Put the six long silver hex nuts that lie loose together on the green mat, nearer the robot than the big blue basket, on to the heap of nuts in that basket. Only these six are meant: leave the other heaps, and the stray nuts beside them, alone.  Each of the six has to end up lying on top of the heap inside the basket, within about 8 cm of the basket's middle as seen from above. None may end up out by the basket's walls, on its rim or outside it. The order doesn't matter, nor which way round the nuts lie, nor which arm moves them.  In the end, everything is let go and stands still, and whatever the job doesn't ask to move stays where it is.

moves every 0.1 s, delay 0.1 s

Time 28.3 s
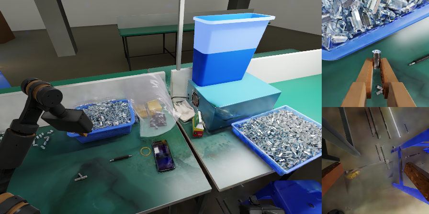C537 R602719326499585552600500501072e610648211 L415623361506596529599498484008e393608288 E500538

L499470545509504499493
L499474539508503499493
L498479532506502499493e507481509
L499489516503501499493e508491504
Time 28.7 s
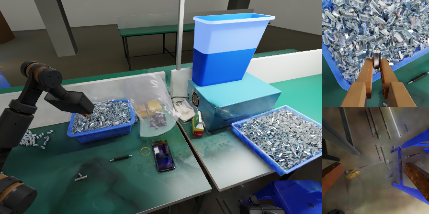C537 R602719326499585552600500501072e610648211 L415613377509592539598499480008e391598293 E500538

L502497503
hold
hold
hold
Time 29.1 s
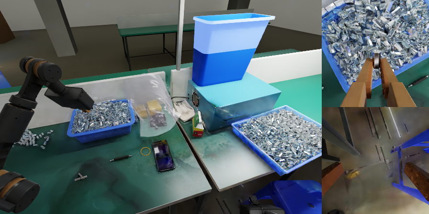C537 R602719326499585552600500501072e610648211 L414610381510590541598499479008e394596294 E500538

hold
L500503505
L500507510
L501508511
L501508511
L500510509
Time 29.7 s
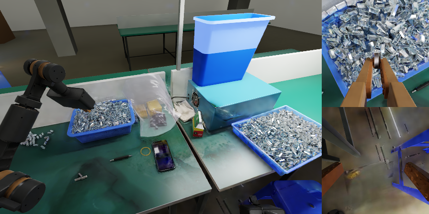C537 R602719326499585552600500501072e610648211 L413613385510590543598499479008e397596294 E500538

L499512507
L499512506
L500512506
L500511504
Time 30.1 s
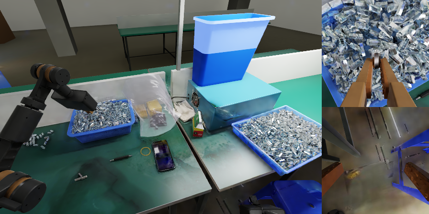C537 R602719326499585552600500501072e610648211 L413618388510590542598499479008e398597294 E500538

L499511502
L500506501500500501514
L500502500500500501507
hold
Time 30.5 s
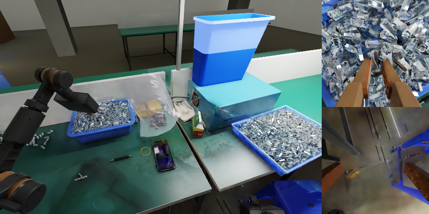C537 R602719326499585552600500501072e610648211 L413621389510590542598499479015e398597294 E500538

hold
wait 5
L500497500
L500494500
L499489491501503501500
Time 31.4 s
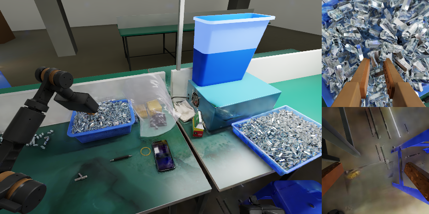C537 R602719326499585552600500501072e610648211 L413621389510590542598499479015e397597294 E500538

L499486481501506503500
L499484474501509504500
L498483470501510505500
L498481469502510505500
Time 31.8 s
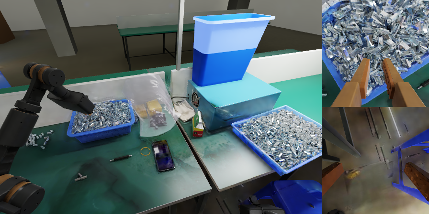C537 R602719326499585552600500501072e610648211 L413613380509590542595504469015e396599293 E500538

L499481469502511505500
L499490482501506503500
L499498496
hold
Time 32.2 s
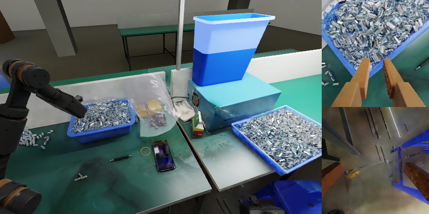C537 R602719326499585552600500501072e610648211 L413608371509590542590510459015e393602291 E500538

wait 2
L500512489497505502500e495507496
L499544460490520509500e481523485
L496577425482536516500e467540471
L491591400476544518500e460545461
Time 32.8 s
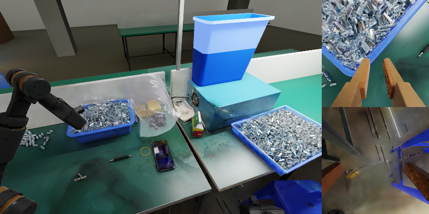C537 R602719325500585552600500501072e610648211 L414620359509595531578513439015e389608287 E500538

L488579398476543515500e463539460
L489551427483529509500e475525471
L494520469493511503500e489510487
L498504494
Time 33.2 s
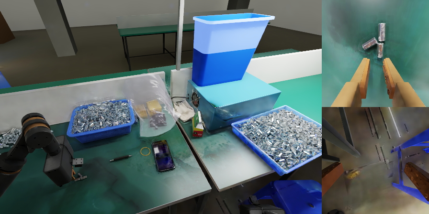C537 R602719326499585552600500501072e610648211 L411646325500600500538500407015e377621274 E500538

hold
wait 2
L499505499499499500505
L498510498499498500505
L499510499
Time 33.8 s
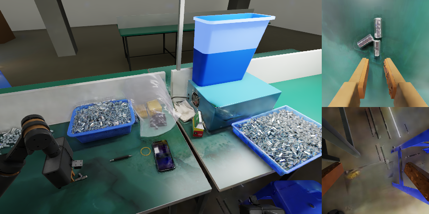C537 R602719326499585552600500501072e610648211 L411648324500600499537499407018e376622273 E500538

L499509499
L503505501
L507503503
L506502502
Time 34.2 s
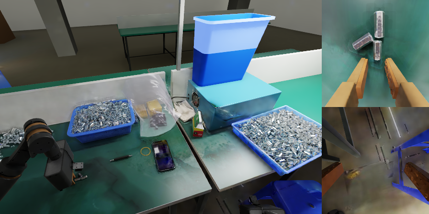C537 R602719326499585552600500501072e610648211 L411651324500600499538499407020e376623271 E500538

L502502500
L500501500500500500481
L500501500500500500481
L500501500500500500489
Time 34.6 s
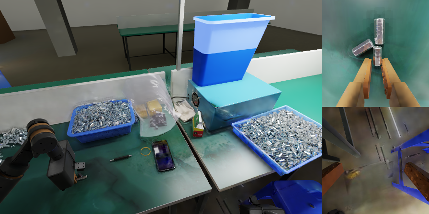C537 R602719326499585552600500501072e610648211 L411652324500600499538499408009e376623271 E500538

L500500500500500500494
L500500500500500500494
L501500500500500500494
L500494500
L500487500
L502485508502494499494
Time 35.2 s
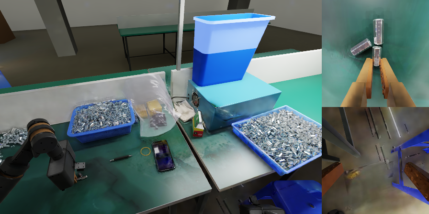C537 R602719326499585552600500501072e610648211 L412651324500600499538499407008e377623272 E500538

L504485516504488498494
L505484520505484497494
L505484523506482497494
L505484524506482497494
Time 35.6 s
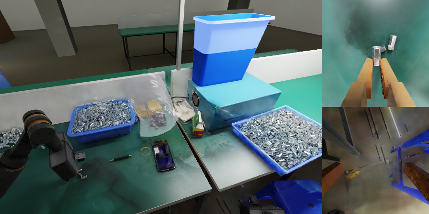C537 R602719326499585552600500501072e610648211 L413644330502600505555503416008e380621275 E500538

L505484524505483497494
L506484524505483497494
L506484524506482497494
L505484524506482497494
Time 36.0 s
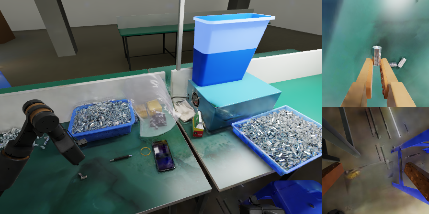C537 R602719326499585552600500501072e610648211 L414638341503599514575507434008e386618279 E500538

L505484524506483497494
L506484524505483497494
L506484524505482497494
L505484524506482497494e521492507
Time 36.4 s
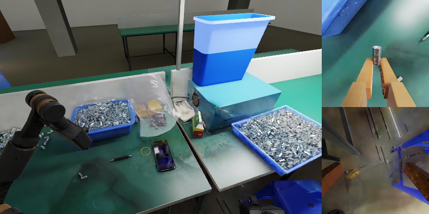C537 R602719326499585552600500501072e610648211 L416632351502597523590508458008e391615283 E500538

L505485523506482497494e521492507
L507485523505482497494
L506484524505483497494
L506484524506483497494
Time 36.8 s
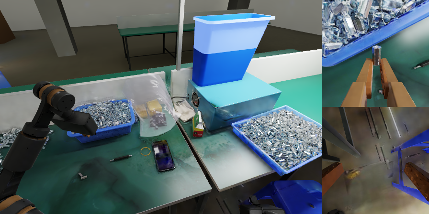C537 R602719326499585552600500501072e610648211 L418625361498595531599507485008e399611287 E500538

L505484524506482497494
L505484524505483497494
L506484524505483497494
L505486520505485498494e519487505
